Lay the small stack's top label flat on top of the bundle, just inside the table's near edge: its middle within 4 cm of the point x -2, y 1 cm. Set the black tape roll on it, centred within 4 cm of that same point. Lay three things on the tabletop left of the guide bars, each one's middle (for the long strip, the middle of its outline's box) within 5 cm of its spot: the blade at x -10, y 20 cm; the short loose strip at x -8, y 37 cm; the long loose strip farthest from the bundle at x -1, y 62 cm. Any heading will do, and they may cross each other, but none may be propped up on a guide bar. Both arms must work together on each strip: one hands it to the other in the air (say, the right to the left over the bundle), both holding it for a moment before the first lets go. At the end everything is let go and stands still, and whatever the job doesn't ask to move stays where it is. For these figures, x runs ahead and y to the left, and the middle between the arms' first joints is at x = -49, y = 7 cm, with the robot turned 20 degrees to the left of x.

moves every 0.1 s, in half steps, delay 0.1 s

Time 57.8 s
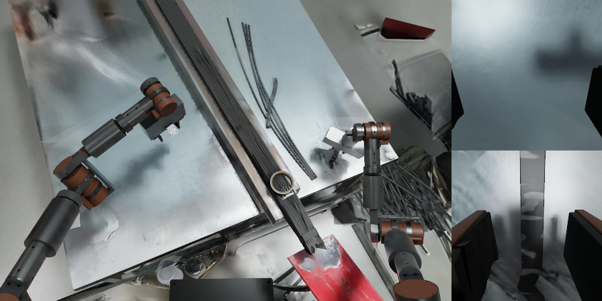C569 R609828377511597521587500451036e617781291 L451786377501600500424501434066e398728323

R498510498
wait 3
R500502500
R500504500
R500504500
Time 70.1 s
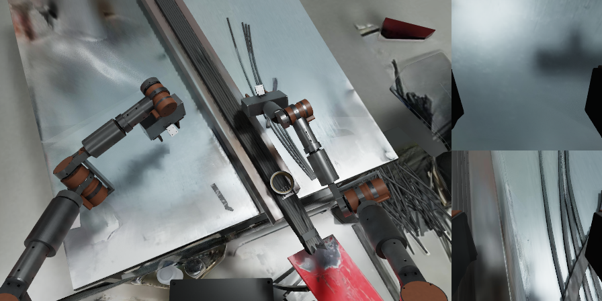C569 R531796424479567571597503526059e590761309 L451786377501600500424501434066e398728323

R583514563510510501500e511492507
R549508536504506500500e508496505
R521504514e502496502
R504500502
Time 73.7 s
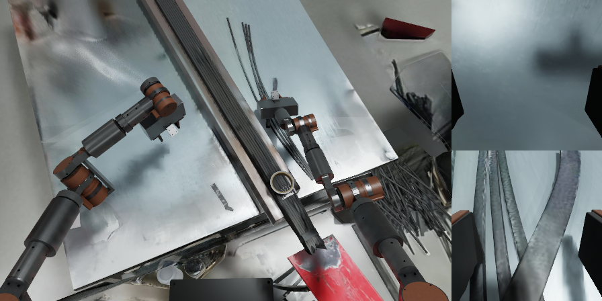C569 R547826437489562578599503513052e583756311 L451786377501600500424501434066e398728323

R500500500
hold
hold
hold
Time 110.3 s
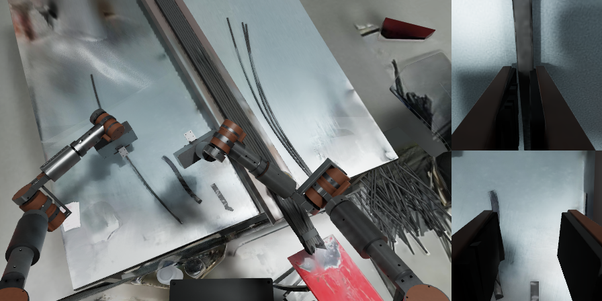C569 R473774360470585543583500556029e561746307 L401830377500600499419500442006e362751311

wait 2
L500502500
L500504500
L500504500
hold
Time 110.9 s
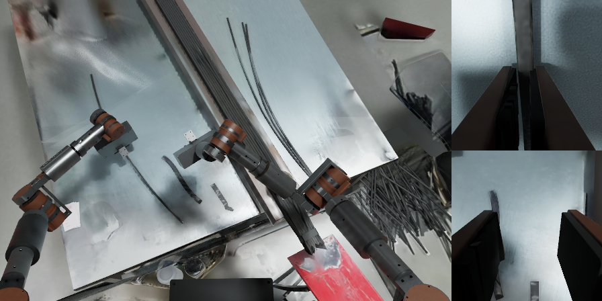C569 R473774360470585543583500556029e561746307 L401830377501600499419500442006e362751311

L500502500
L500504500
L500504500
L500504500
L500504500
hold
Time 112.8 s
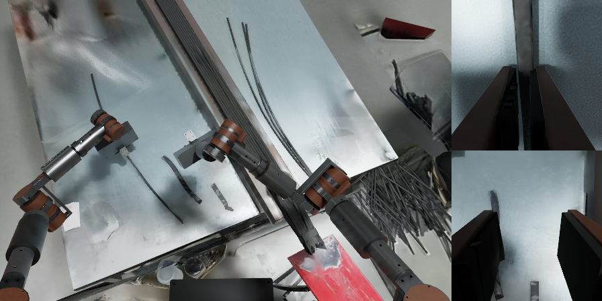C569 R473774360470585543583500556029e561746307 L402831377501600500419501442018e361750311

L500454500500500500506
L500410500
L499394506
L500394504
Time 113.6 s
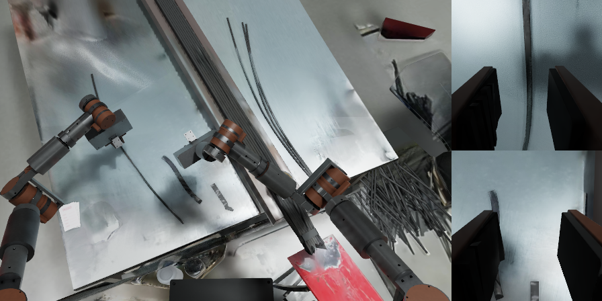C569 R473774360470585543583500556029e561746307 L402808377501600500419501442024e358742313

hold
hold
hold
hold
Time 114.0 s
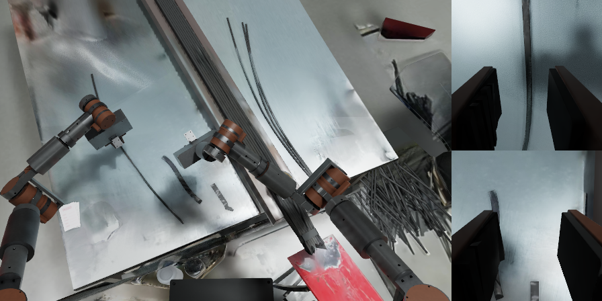C569 R473774360470585543583500556029e561746307 L402808377501600500419501442024e358742313

hold
hold
hold
hold
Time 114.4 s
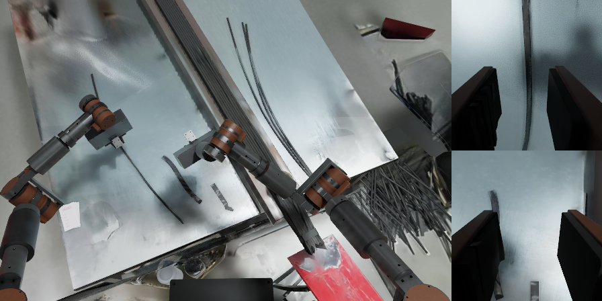C569 R473774360470585543583500556029e561746307 L402808377501600500419501442024e358742313

hold
hold
hold
hold
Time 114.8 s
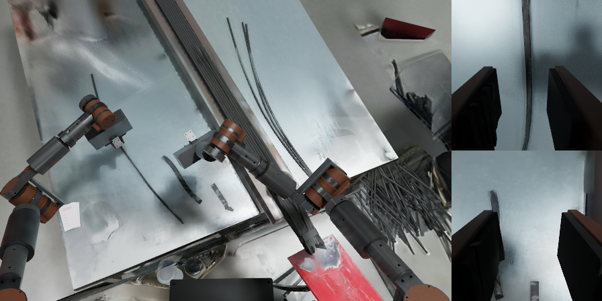C569 R473774360470585543583500556029e561746307 L402808377501600500419501442024e358742313

done
